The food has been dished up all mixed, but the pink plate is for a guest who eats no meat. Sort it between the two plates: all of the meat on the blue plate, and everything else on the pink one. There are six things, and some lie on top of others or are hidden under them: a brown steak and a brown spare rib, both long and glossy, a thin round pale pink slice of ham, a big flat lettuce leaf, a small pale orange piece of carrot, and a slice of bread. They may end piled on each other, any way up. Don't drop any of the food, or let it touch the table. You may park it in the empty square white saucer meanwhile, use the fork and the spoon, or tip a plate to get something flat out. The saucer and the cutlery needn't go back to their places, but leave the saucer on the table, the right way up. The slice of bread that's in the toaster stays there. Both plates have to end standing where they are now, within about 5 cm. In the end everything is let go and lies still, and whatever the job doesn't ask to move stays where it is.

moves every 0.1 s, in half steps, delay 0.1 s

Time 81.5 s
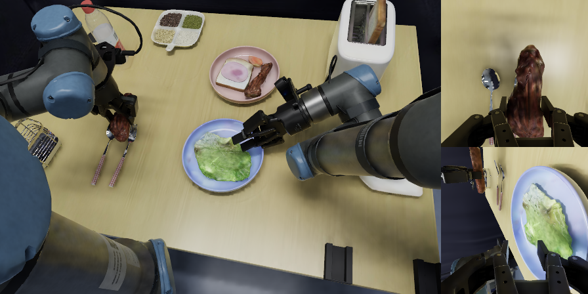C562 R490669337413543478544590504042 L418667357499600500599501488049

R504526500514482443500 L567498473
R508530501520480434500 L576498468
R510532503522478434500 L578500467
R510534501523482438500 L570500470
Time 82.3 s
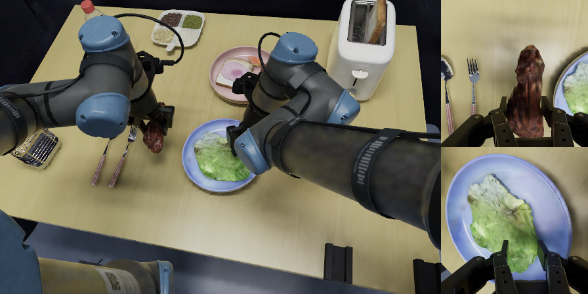C562 R493681337467593481587537533042 L440667348499600500599501488049

R498518500503498490500 L504500496
R496516498
R496512498
R496506498
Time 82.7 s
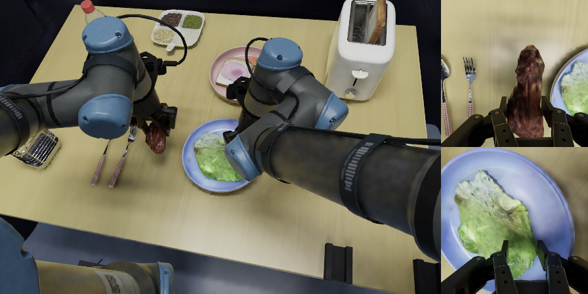C562 R492684337474595483589531535042 L441667347499600500599501488049

R496502500
R496502498
R494502497
R494502497
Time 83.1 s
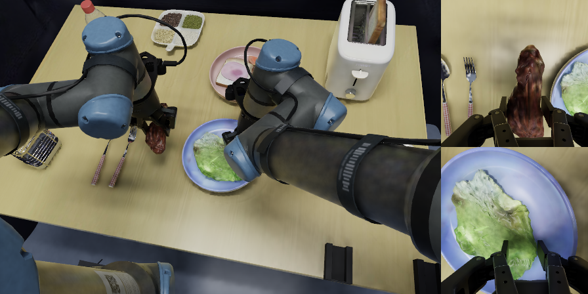C562 R492684337474595483588531535042 L441667347499600500599501488049

hold
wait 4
R500502498
R498502498
R496502498
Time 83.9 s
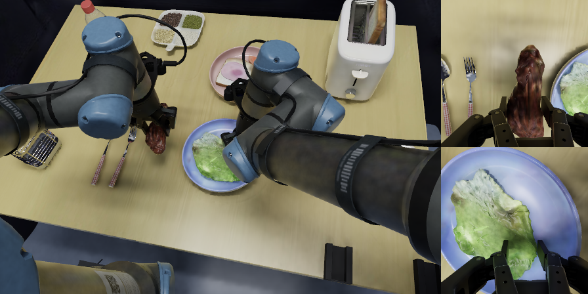C562 R491684337474595483588531535042 L441667347499600500599501488049

R496502498
R496500498
R496498500500500504500
R496496500497502508500
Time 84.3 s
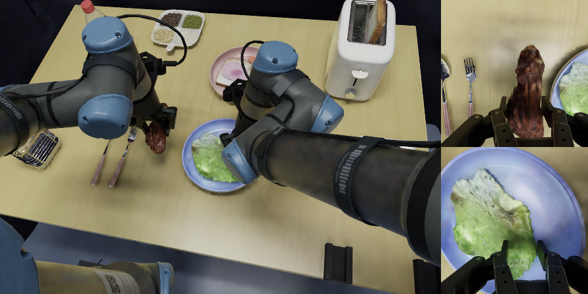C562 R490684336474595483588531535042 L441667347499600500599501488049

R494490499494502513500
R496488500494502513500
R498486500494500515500
R498488500494500515500
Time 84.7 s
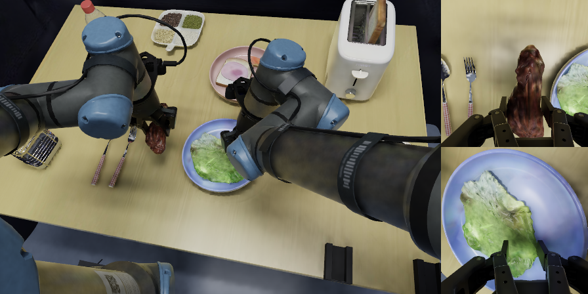C562 R489683336467592481586538533042 L441667347499600500599501488049

R500492500495500511500
hold
hold
hold
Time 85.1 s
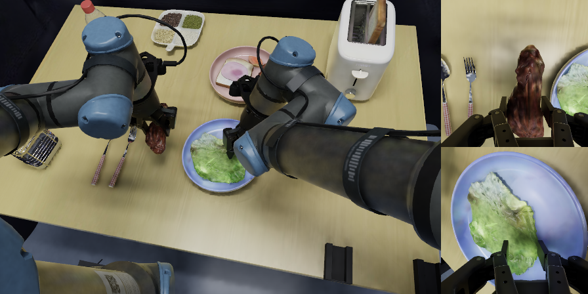C562 R489681336461590479584544532042 L441667347499600500599501488049

hold
R505500493507506491500
R508502487514512483500
R509504491517516476500
R508506501513516475500
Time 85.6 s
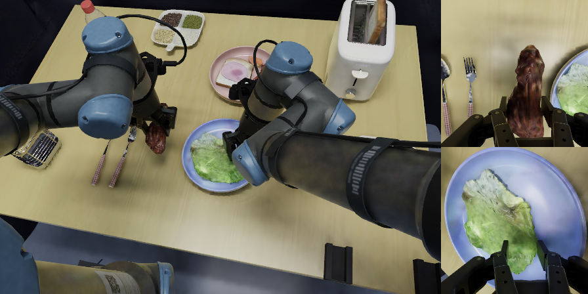C562 R490682335466593485588537530042 L441667347499600500599501488049

R504510504508510483500
R500510500503504490500
R498510500
R496508500
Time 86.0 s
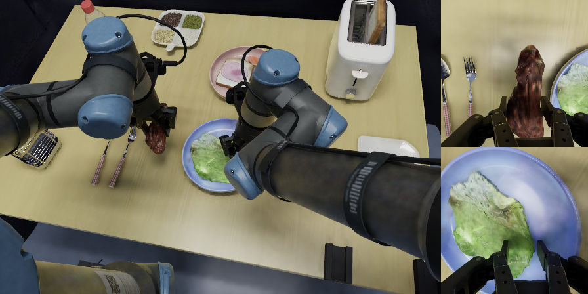C562 R491684335475596491593527527042 L441667347499600500599501488049

R496504500
R494502499
R492502499
R490502499
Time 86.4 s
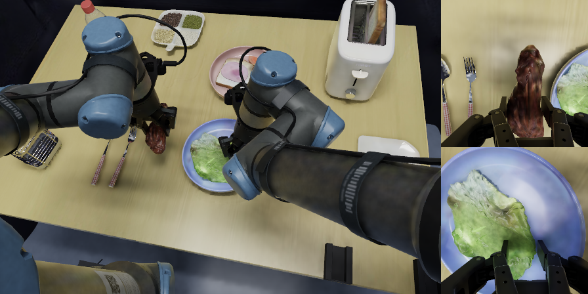C562 R490685335475596490593526527042 L441667347499600500599501488049

R488502499
R488502497
R488500497
R488500497
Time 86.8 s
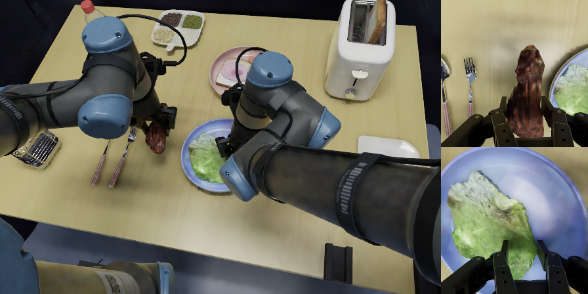C562 R488685335475596491593526527042 L441667347499600500599501488049

R488500497500500502500
R490500499500500504500
R494500499
hold
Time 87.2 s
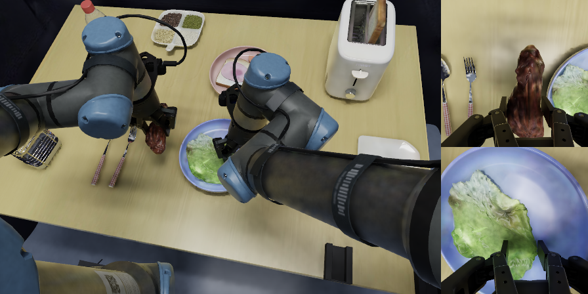C562 R487685334474596490592528527042 L441667347499600500599501488049

hold
hold
R498498500498500504500
R496496500497500508500
R492492499496502516500
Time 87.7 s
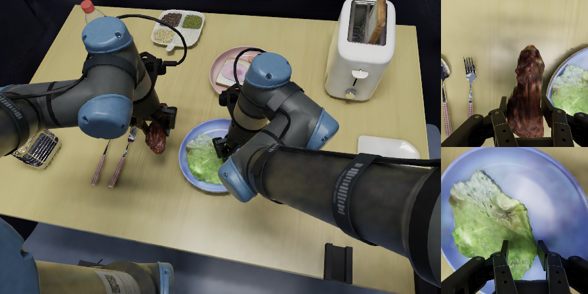C562 R486685334473596490592529527042 L441667347499600500599501488049

R492490501496502520500
R494486501493504523500
R494486501493504523500
R494484499493506523500
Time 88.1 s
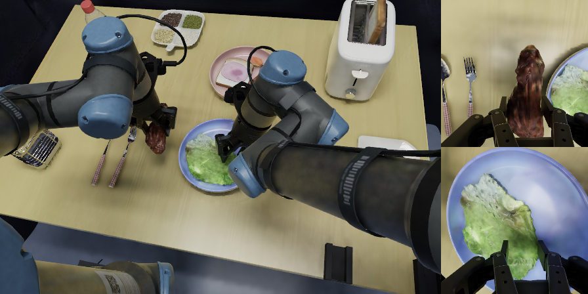C562 R485683335461591487588541524042 L441667347499600500599501488049

R496486500493506523500
R498486502494506521500
R498488502496504520500
R498492500497502510500
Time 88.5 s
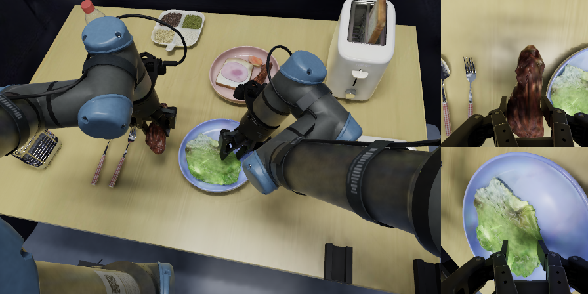C562 R484680335448584485582554519042 L441667347499600500599501488049

hold
hold
hold
hold
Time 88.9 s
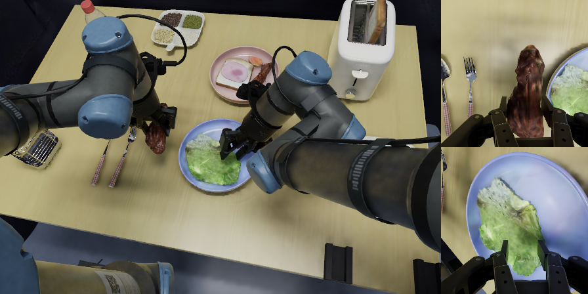C562 R484680334446583485581556518042 L441667347499600500599501488049

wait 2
R491490507504486496500 L484500496500508500490
R484484514509472491500 L467498492500514500490
R467484526518450482500 L441498487500526500490
R458492533521438478500 L427496484500532500490
R449500541523430474500 L427498484500532500490
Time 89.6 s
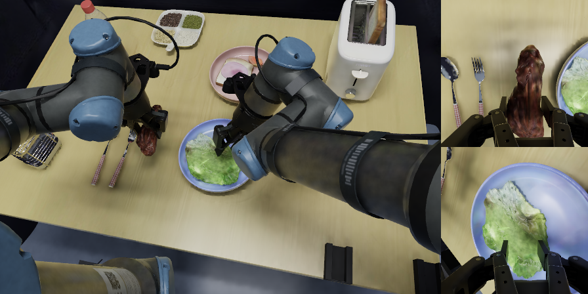C562 R481677338455587481579549538042 L434666346499600500597501477049

R451510541521430474500 L435498487500528498490
R449512541521432472500 L457498491500518498490
R449512543521432474500 L471498493500514500490
R460516532516446480500 L488500497
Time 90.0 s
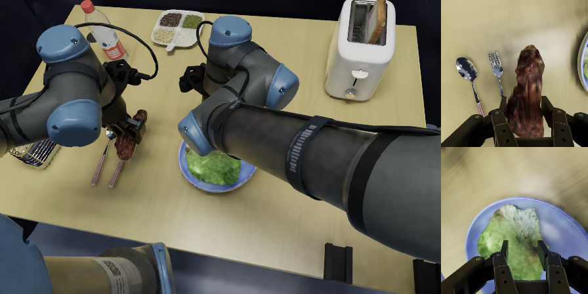C562 R471678345479596479560529574042 L424666344500600500593500462049

R471524523512460485500 L494502497
R489530509505482493500
R494530503502492496500
R502524498
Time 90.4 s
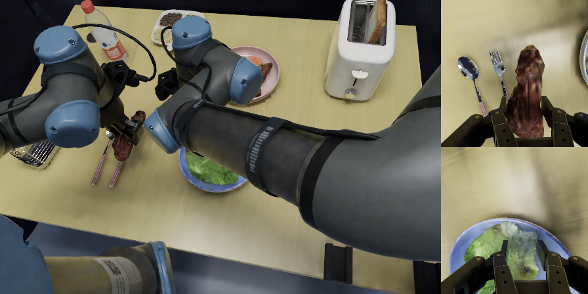C562 R466681349491598483544519588042 L423666343500600500592501460049

R502520498
R502512498
R502508500
R502504500
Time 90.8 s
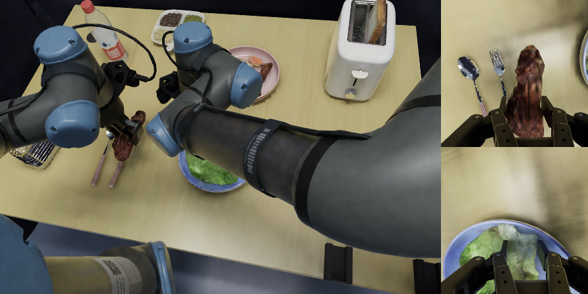C562 R466683349491598483544519588042 L423666343500600500592501460049

R502504500
R502504498
R502504498
R502504498
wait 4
R500500498491500505500
R498500496485500508500
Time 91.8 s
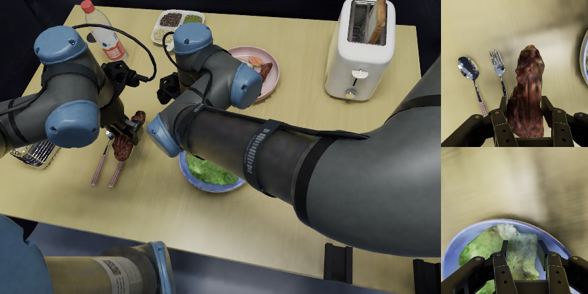C562 R467684349492598482544519588042 L423666343500600500592501460049

R499500492481498510500
R499500490483496508500
R502500486487494507500
R502502484490492503500
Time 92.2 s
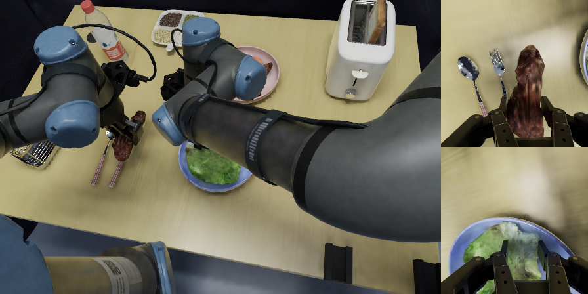C562 R466684348487595472541531586042 L423666343500600500592501460049

R502502480494490501500
R502500480494488501500
R500498480494488503500
R500496482490490503500
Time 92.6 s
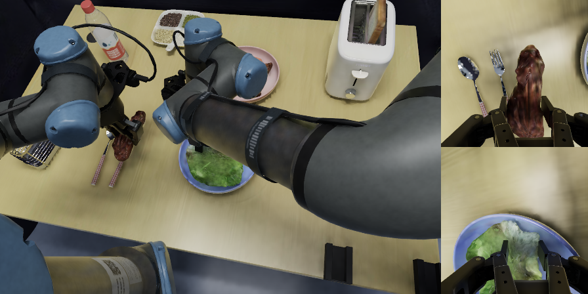C562 R467684345487594468535535587042 L423666343500600500592501460049

R499498490494494501500
R498498496
hold
hold
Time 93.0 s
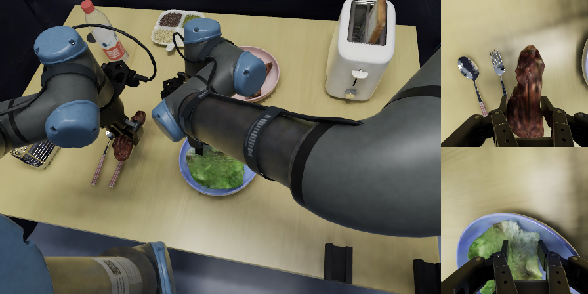C562 R467684343487592464531538587042 L423666343500600500592501460049

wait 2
R498498496
R499496492498500502500
R500496486496500502500
R500494484494498503500
R500492486492498503500
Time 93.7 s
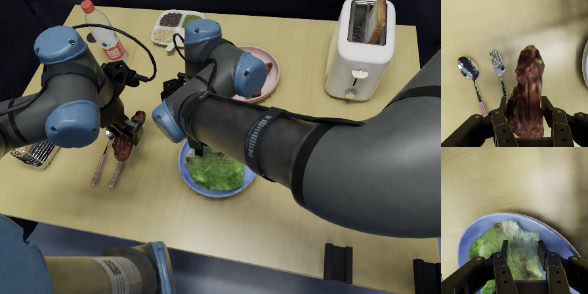C562 R467683342487592463531540586042 L423666343500600500592501460049

R500490486489498505500
R499486490483498506500
R499486490479498508500
R499480492473498509500
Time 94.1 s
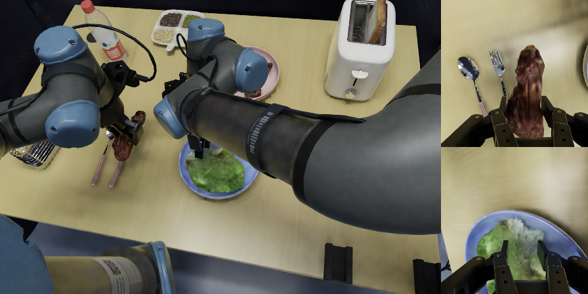C562 R467682339485588455528547583042 L423666343500600500592501460049

R499478492471500509500
R499478494471500509500
R498480496473500509500
R500488498483500506500
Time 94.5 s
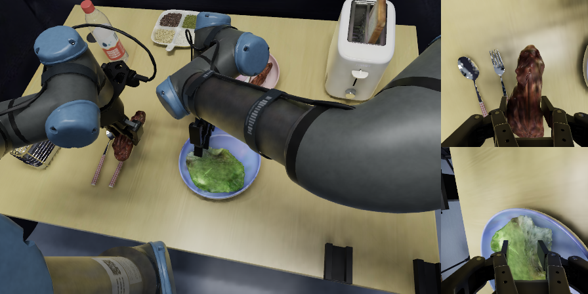C562 R467678338481578440525563574042 L423666343500600500592501460049

R500494500492500503500
hold
hold
hold
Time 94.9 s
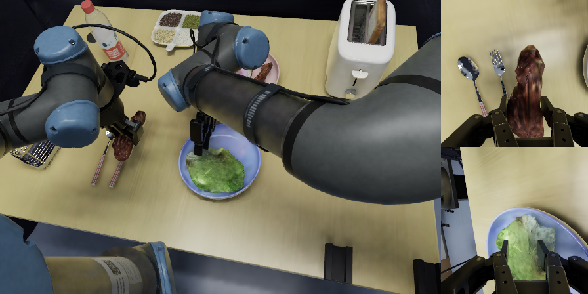C562 R467677338479574436524567570042 L423666343500600500592501460049

hold
R506496499506512497500
R515492496511524491500
R533490490520546482500
R546488487525560477500
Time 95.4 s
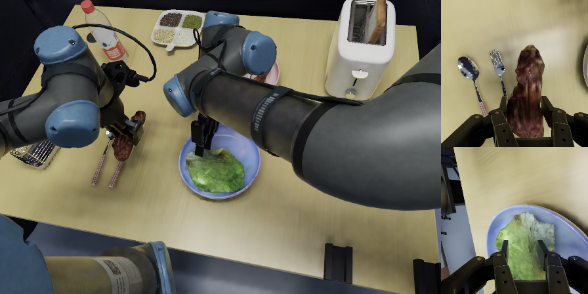C562 R468677337476578442533563570042 L423666343500600500592501460049

R565496481529570471500
R571500480531572471500
R575506478531570471500
R575508478531570473500
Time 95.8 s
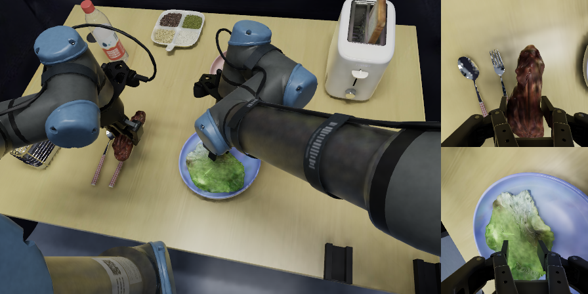C562 R480677334471590468570542558042 L423666343500600500592501460049

R556514484522552480500
R538520488515536488500
R515522496507514495500
R506518497502506498500
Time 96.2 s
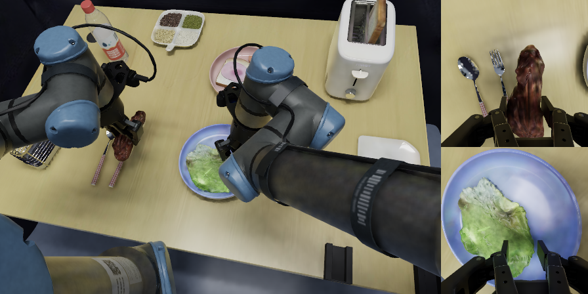C562 R489680331476596489589527538042 L423666343500600500592501460049

R500508500
R500504500
hold
hold
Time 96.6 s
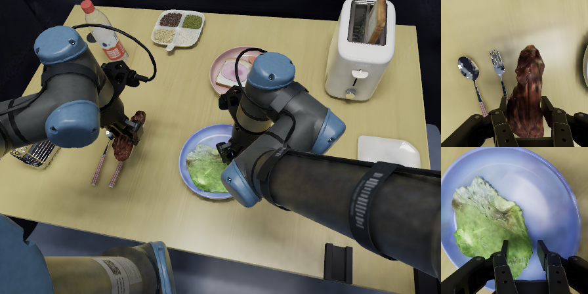C562 R489682331476596490589526537042 L423666343500600500592501460049

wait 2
R493506493500504498516 L513500495500498500490
R485512488500508498516 L525500493500496500490
R483516488502510496516 L542500487500492500490
R489514495502506496500 L546498485500492500490
